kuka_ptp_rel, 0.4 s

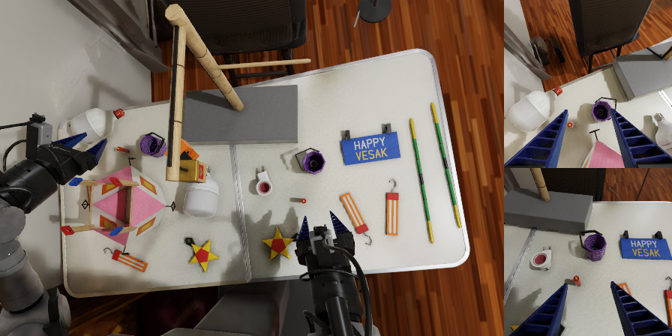R joints 45 -25 12 -142 -10 31 -88, 251 -219 159, 80 16 -58, 21 -98 1, 59. L joints -8 34 20 -122 46 80 99, 441 322 259, 70 -20 -69, -29 -96 -3, 58. Camera 284 -201 903, 11 19 -98, 0 -98 -19

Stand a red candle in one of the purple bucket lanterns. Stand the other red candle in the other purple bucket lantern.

R: PTP_REL {A1 -4.75, A2 -8.13, A3 0.39, A4 3.24, A5 -5.69, A6 1.35, A7 -0.58}
R: GRIP(33.8)
L: PTP_REL {A1 -9.52, A2 5.01, A3 -7.10, A4 13.57, A5 -2.17, A6 8.63, A7 -1.46}
L: GRIP(33.8)
